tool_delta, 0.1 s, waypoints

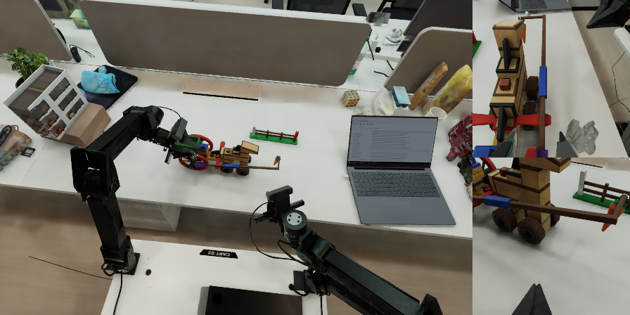R 128 772 327, -33 35 88, 94 0 35, 0. L -124 723 472, 92 36 -16, -18 0 -98, 30. Camera 888, 2 85 52, 100 -2 0

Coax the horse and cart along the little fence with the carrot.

R500500500500500501500 L510501501499505500501
